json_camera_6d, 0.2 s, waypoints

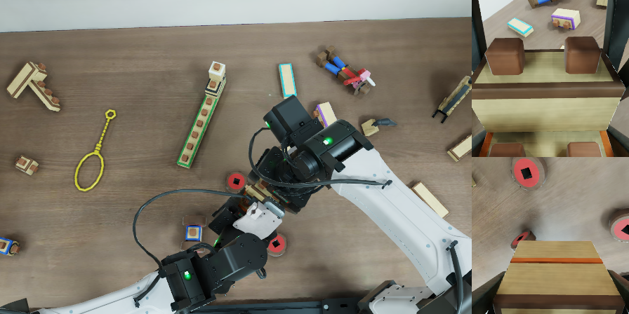R 58 66 751, -37 37 85, 78 62 7, 63. L 36 92 769, 38 -57 73, 78 62 8, 63. Camera 896, 0 -35 -94
{"right": {"position": [0.058, 0.066, 0.751], "rotation": [0.507, -0.690, 0.516, 0.780, 0.623, 0.066], "gripper": 0.063}, "left": {"position": [0.036, 0.092, 0.769], "rotation": [0.500, -0.538, -0.678, 0.777, 0.624, 0.078], "gripper": 0.063}}

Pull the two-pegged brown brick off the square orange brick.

{"right": {"position": [0.058, 0.056, 0.737], "rotation": [0.511, -0.704, 0.494, 0.769, 0.630, 0.103], "gripper": 0.023}, "left": {"position": [0.024, 0.107, 0.793], "rotation": [0.566, -0.551, -0.614, 0.752, 0.650, 0.109], "gripper": 0.023}}
